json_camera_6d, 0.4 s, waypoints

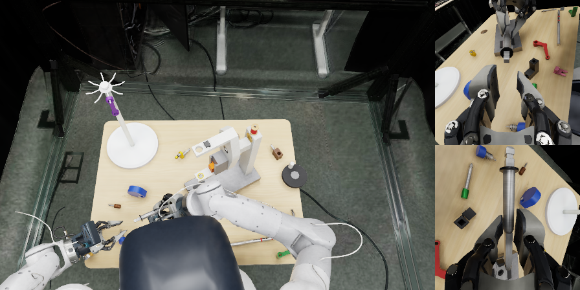R -191 215 1111, -74 24 63, -36 -93 -7, 14. L -302 262 1073, 86 -35 36, 43 88 -18, 24. Camera 1255, 2 -44 -90
{"right": {"position": [-0.191, 0.215, 1.111], "rotation": [-0.565, 0.278, -0.777, -0.360, -0.930, -0.071], "gripper": 0.014}, "left": {"position": [-0.302, 0.262, 1.073], "rotation": [0.252, -0.307, -0.917, 0.435, 0.883, -0.176], "gripper": 0.024}}

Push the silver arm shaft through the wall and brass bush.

{"right": {"position": [-0.191, 0.215, 1.111], "rotation": [-0.565, 0.277, -0.777, -0.361, -0.930, -0.069], "gripper": 0.000}, "left": {"position": [-0.267, 0.245, 1.088], "rotation": [0.255, -0.307, -0.917, 0.429, 0.886, -0.177], "gripper": 0.023}}
